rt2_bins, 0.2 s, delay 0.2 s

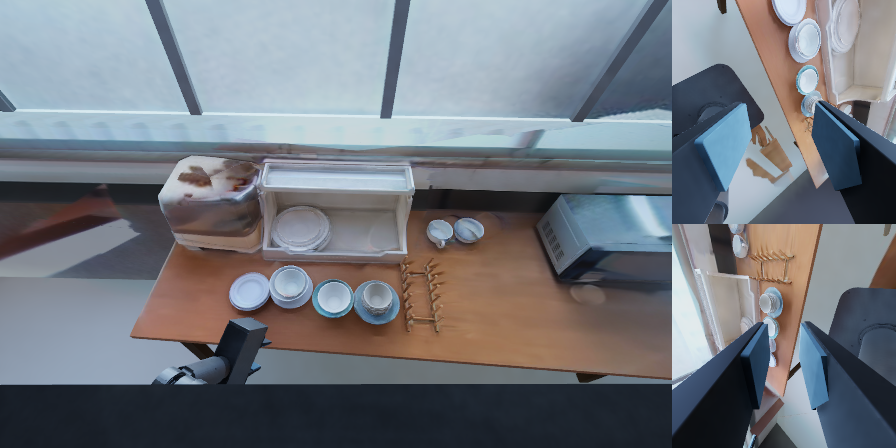R 166 -204 399, 65 7 -75, -75 -8 -66, 22. L 278 163 414, 41 -20 -89, 80 -38 46, 47. Base. Camera 73 1 1127, 62 -1 -79, 0 -100 1

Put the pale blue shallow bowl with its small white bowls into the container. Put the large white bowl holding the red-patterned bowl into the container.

0 128 128 128 128 128 128 193 128 128 128 128 128 128 111 136 129 128
